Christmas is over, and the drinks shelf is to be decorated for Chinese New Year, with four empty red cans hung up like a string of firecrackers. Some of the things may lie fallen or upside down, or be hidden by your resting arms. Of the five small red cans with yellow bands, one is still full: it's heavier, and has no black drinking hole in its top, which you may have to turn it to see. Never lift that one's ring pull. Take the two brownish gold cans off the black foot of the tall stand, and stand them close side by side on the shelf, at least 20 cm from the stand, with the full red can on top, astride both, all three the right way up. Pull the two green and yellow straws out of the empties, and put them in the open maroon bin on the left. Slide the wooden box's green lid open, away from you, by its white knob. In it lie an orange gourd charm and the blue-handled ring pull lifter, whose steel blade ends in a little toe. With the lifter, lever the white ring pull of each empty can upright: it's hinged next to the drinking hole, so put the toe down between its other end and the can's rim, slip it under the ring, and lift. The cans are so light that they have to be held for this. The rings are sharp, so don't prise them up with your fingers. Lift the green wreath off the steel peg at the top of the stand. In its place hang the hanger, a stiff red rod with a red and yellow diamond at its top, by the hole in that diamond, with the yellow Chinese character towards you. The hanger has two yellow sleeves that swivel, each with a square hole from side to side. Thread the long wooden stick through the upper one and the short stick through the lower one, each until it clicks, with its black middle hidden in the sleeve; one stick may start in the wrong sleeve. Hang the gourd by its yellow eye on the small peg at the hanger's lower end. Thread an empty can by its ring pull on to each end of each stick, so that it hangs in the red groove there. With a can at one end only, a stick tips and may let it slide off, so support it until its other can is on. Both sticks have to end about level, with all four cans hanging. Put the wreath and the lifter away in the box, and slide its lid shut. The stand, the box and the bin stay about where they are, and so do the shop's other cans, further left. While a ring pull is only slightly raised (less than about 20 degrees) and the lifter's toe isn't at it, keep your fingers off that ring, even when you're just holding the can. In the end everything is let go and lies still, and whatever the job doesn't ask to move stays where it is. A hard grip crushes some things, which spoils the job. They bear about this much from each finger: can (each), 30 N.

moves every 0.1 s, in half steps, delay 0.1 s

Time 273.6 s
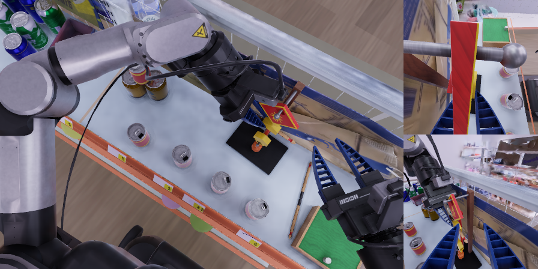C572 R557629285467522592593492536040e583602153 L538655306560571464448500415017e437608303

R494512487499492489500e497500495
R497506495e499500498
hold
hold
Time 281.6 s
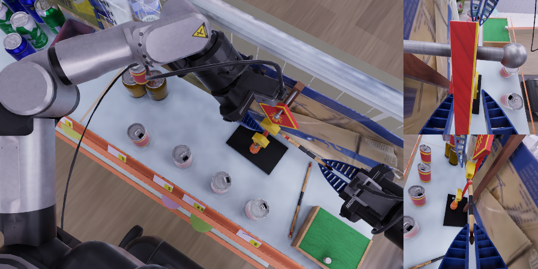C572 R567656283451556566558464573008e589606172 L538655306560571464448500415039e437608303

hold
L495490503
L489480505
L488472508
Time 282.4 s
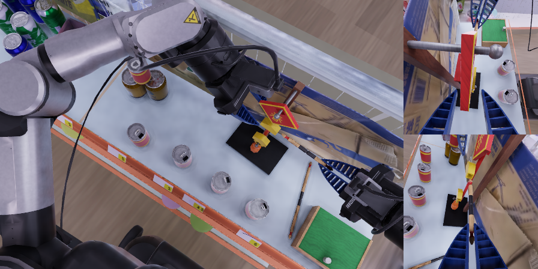C572 R567656283451556567558464573008e589606172 L534648308559572464448500415039e436606302

L495486503
L500494500
hold
hold
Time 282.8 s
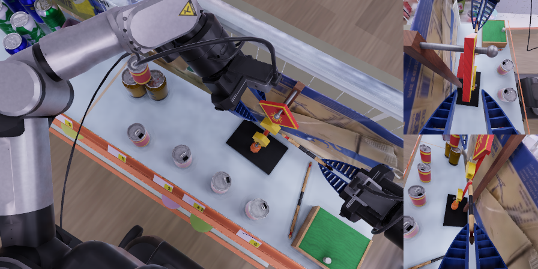C572 R567656283451556567558464573008e589606172 L534647308560571464448500415039e435606302

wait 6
L498508501499502498500e497506504
L496528500492504493500e489524510
L489558505484506486500e477548518
L480582510481504480500e465564519
L474592515481500478500e455572517
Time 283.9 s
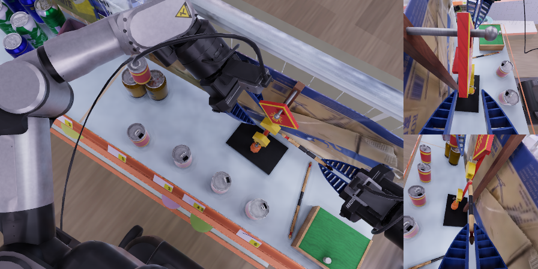C572 R567656283451556567558464573008e589606172 L532655309565562456444500417039e432613304

L469594515481496478500e452574512
L468588518483492479500e453568508
L469572515488490484500e459552502
L478546510494492492500e471532501
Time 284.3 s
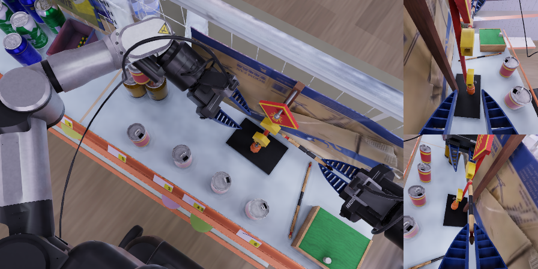C572 R567656283451556567558464573008e589606172 L527671312575546453447500415039e424625306

L488522503e488514499
L496506502
hold
hold
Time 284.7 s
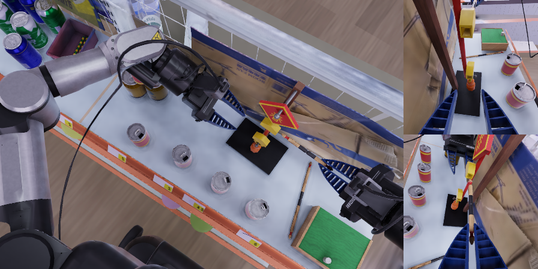C572 R567656283451556567558464573008e589606172 L526674312576545453448500415039e422628306

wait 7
L508506494
L519510489
L524514481
L521512483
L517512485
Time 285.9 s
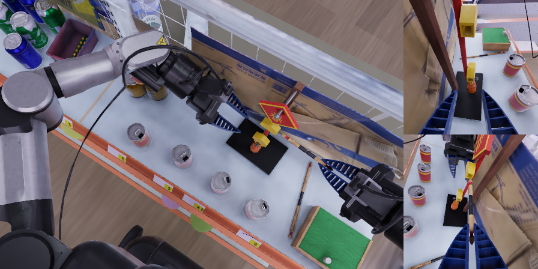C572 R567656283451556567558464573008e589606172 L529676311577545454448500414039e424629306

L517512485
L514510487
L513508489
L513508489
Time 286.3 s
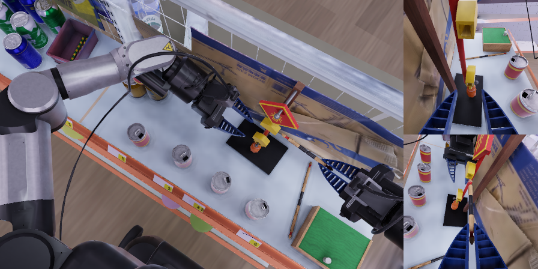C572 R567656283451556567558464573008e589606172 L532677309577545454448500414039e425630306

L513508489
L511508490
L509506491
L509506491
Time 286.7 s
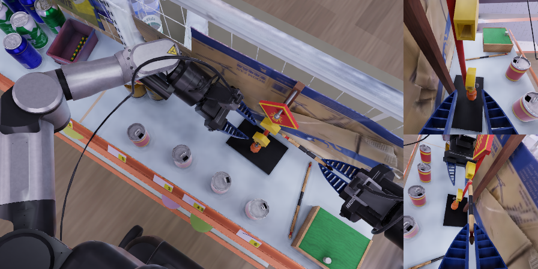C572 R567656283451556567558464573008e589606172 L534678308577545454448500414039e427630306

L507506492
L507506492
L507506492
L507506492
